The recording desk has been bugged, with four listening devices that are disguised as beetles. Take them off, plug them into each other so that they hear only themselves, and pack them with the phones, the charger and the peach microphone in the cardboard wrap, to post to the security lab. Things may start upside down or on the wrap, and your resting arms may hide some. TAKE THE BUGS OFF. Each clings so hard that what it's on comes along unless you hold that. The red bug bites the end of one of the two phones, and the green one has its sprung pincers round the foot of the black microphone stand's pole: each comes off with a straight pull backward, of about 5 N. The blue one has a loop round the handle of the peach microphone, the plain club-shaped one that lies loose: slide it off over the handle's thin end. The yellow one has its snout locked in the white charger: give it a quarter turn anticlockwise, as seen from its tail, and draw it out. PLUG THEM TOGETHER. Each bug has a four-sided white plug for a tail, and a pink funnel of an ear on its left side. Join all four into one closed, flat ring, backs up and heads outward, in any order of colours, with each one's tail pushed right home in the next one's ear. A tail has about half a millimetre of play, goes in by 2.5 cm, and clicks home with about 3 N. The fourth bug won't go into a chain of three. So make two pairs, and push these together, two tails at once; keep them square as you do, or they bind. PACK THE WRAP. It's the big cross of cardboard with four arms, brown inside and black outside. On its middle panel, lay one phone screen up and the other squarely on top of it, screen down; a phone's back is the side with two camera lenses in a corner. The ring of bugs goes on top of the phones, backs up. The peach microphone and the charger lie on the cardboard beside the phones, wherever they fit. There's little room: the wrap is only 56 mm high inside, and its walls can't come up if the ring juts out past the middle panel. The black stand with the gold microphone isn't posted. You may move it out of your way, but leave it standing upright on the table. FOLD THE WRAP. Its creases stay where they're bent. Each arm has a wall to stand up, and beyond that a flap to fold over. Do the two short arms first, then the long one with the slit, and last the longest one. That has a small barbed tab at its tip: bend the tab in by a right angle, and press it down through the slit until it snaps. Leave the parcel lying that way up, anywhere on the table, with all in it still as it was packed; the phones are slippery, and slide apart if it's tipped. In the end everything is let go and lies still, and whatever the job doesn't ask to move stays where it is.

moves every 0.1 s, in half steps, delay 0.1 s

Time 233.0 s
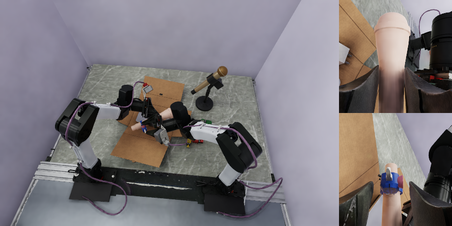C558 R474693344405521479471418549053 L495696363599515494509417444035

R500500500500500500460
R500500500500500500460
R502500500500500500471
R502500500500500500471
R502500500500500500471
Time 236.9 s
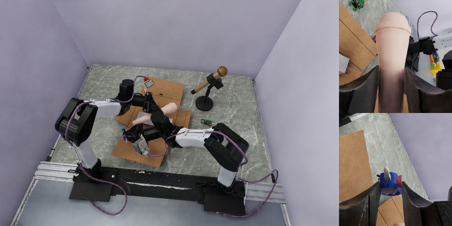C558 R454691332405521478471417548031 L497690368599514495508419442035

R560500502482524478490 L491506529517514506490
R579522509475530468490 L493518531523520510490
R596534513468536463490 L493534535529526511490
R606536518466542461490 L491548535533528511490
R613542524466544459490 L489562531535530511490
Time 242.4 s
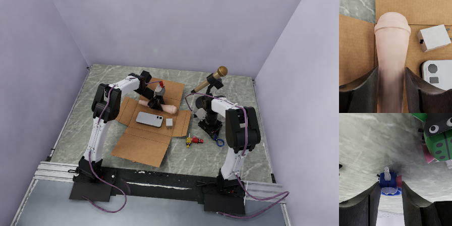C558 R567729352511599489571500570031 L498722394584545471473489404035

R501498494 L500496502
hold
hold
hold
hold
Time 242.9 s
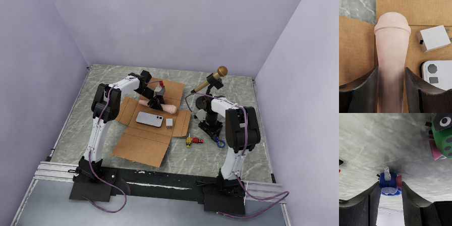C558 R567729351512598486571501570031 L498722394584545471473490404035

R500500502500498500518
R500500502500498500518
R498500502502500500517
hold
hold
hold
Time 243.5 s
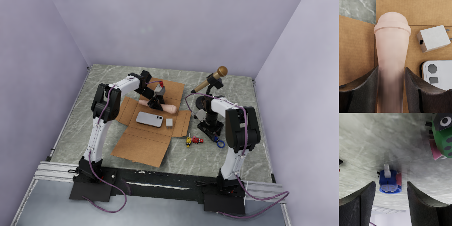C558 R567729351512598486571501570047 L498722394584545471473490404035

hold
R498494502 L500510502
R498490502 L498520500
R498480502 L498526500
R498470502 L498532498
R496458504 L497530494
R495450511 L495530492
R494444517506500501500 L495528492
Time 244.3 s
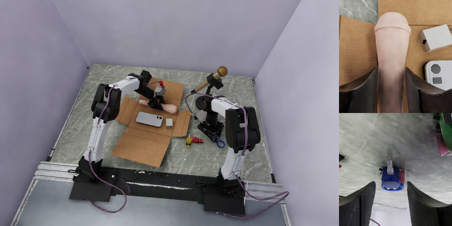C558 R567728349513598483571503570047 L498722395585545472472492404035

R494452517508500501500 L495526492
R495454513508500501500 L495526492
R495458511506500501500 L495526492494500505490
R495456513506500501500 L495524492494498505490
R494454517508500501500 L495522494
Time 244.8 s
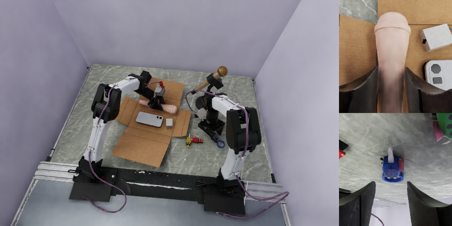C558 R567723349513598483571503570047 L498723394585545472472492404035

R493456515508500501500 L498520496
R493460513508500501500 L498512500
R493466513508500501500 L500510502
R493470513510500501500 L498510500
R493472515510500501500 L498510500
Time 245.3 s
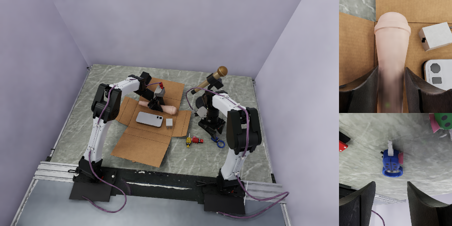C558 R567721350513598482571503570047 L498724394585545472473490404035

R493474515510500501500 L498510500
R495474514510500501500 L498508500
R495478513508500501500 L498506500
R497484508506502501500
R498494504
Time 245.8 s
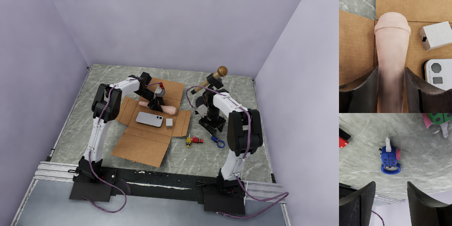C558 R567718351513598486571501571047 L498725394584546472473490404035

hold
R500504498
R498504500
R498504500
R498504500
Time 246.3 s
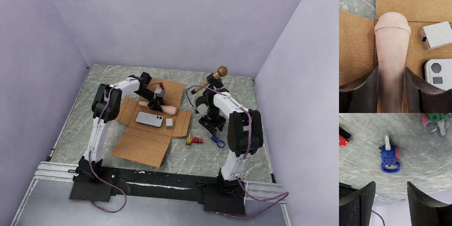C558 R567717352512598487571500570047 L498725394584546472473490404035

hold
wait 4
L500502502502500500515
L500502502502500500515
L500502500502500500514
hold
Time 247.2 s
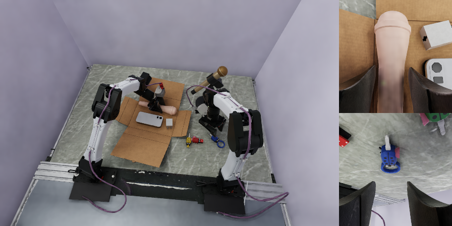C558 R567717352512598487572500570047 L497725394584546472474490404048

hold
L500496496
L500498496
R500496502513498511500 L498492496
R500488504526498520500 L498488496
R502480502539498528500 L494480497
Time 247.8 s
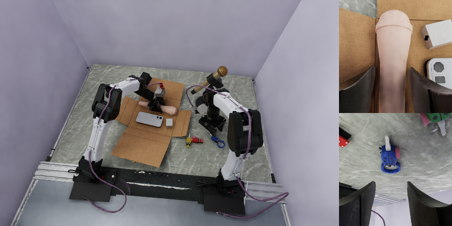C558 R567717351512598487572500570047 L497726394584547472474490404048

R504472502547498534500 L490470499
R505474508552496537500 L484452503
R501484512550494540500 L477434508
R499494512548490540500 L477422512
R497496514550490542500 L473418513
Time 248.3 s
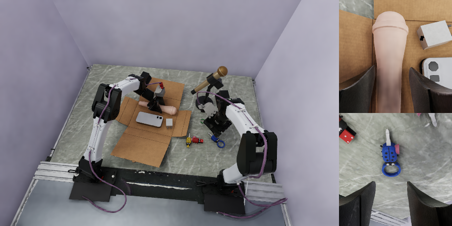C558 R568713349494599512574497568047 L497723394583547471473489404048

R496498516552488541500 L479416490
R494496517554488541500 L489408473503498494500
R492494521552486539500 L508398453507498493500
R490494521550486536500 L522396440507498491500
R488494521545484532500 L536404438507498491500
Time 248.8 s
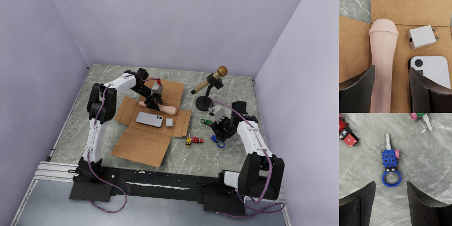C558 R570714348473590535575497566047 L494714390584547472474489404048

R488494519543484530500 L561424444507498491500
R490494517543486530500 L574444453507496491500
R491494515543486530500 L581456460505494491500
R489492515536488523500 L560466480505492493500
R489492515536488523500 L565468490507490493500
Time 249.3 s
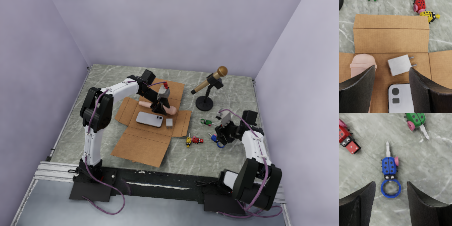C558 R570716348458576549575499566047 L505706377584545471472490405048

R489492513538488523500 L572470495509490493500
R493498507539490527500 L584474492509490493500
R493494507534490521500 L570472493509492493500
R489492509534488521500 L574480497509492493500
R489494509534488523500 L575494503507490493500
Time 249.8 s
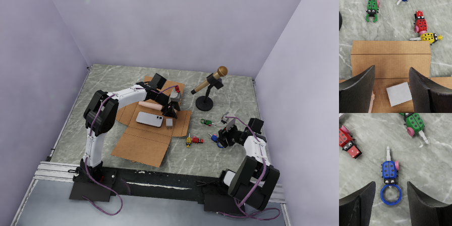C558 R570717348449564557575500567047 L519705373586544473473493404048

R490502503533490527500 L583504508507490493500
R490502501526492522500 L569510510506492495500
R486496501526490520500 L576520513504492496500
R486492503526490516500 L580514523507492493500
R490496501526492518500 L591510532509492491500
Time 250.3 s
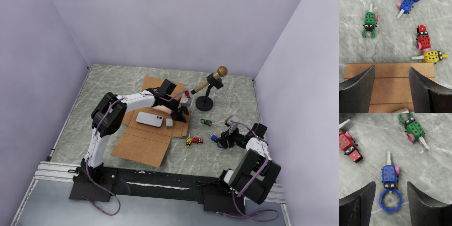C558 R570718349441552562573503568047 L531710370586544474474493404048

R490498499522494516500 L575502529509492491500
R490496499519494512500 L575508525507492491500
R488492499519496510500 L569508526507494493500
R490492499517496508500 L573506531509494491500
R490494497515496509500 L561504528509494493500
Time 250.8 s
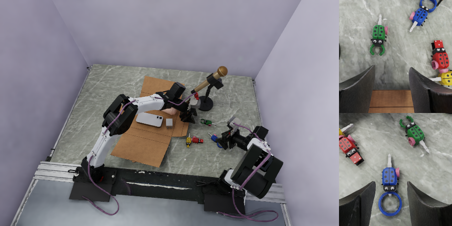C558 R570719349437545564573504569047 L544715373587543476476495403048

R492494499515496507500 L548502522507494493500
R492494499513496507500 L542498520505494493500
R492494499513498505500 L540492524507494491500
R494494499511498505500 L538492523507494493500
R494496499508498503500 L534492521507496493500
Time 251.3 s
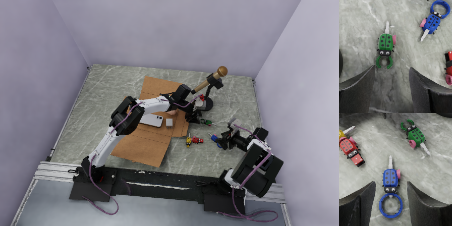C558 R569719348436541565572503569047 L550720374588543478477496403048

R498494502506498501500 L532488519507496493500
L530490517505496493500
L528492517505496493500
L526492516505496493500
L524488516505496493500
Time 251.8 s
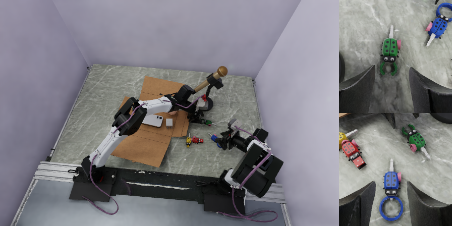C558 R569718349435538566571501570047 L554722375588543478478496403048

L519484514505496493500
L517478514507498493500
L515478515507498493500
L515478515507498493500
L515482513505498493500
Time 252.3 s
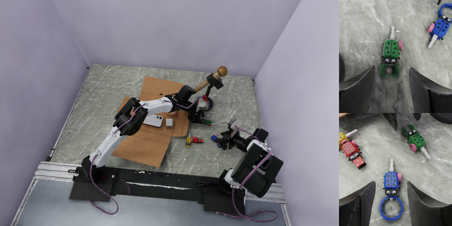C558 R569718349435538566571501570047 L555722376588542478478496403048

L513484511506498495500
L509492507
L504498504
hold
hold
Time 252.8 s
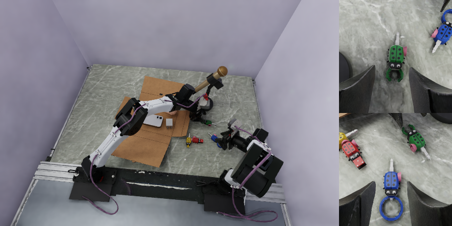C558 R569718349435538566571501570047 L556720377589541480479499402048

hold
hold
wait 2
R498516502 L511506491500506498500
R497528506500498498500 L519512486502512498500
R495534509 L522518482502516498500
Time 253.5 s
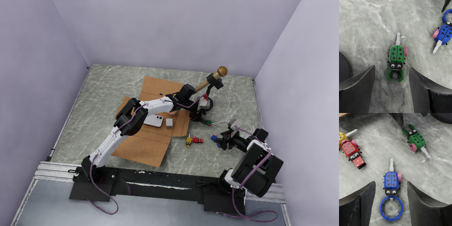C558 R569719348434538565571502570047 L557720378589541480479500402048

R493532513504498496500 L518524478500514500500
R496522516505498493500 L508526475498512502500
R496518518505500493500 L502524480496510502500
R498516518505500493500 L500518484498508502500
R499512514504500496500 L499512488498508500500
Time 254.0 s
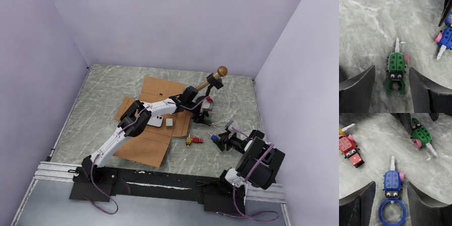C558 R567724349434538565571503571047 L561724376589540478475501403048

R499512514 L499514486498508500500
R499512514 L501514486498508500500
R497512512 L503514486498508500500
R497510510 L503510486498508500500
R501504508 L501506486500508500500
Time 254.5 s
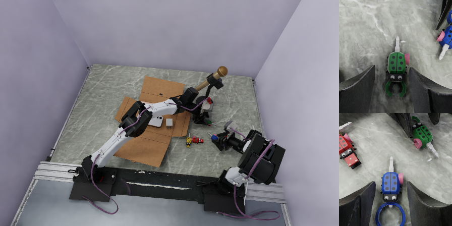C558 R567726350434537565570502571047 L562726376588541477475500403048

R501502508 L499502488500506500500
R501502506 L497500488498506500500
R500502504 L497502488498506500500
L495502490498506500500
L495502490
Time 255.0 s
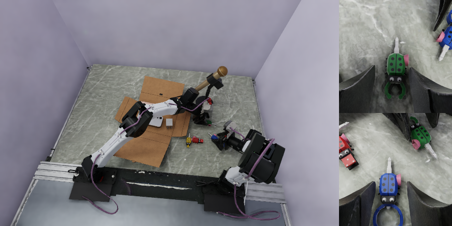C558 R567727351434538565571501571047 L562726376588541477475500403048

L495502492
L497502494
L498502496
hold
hold
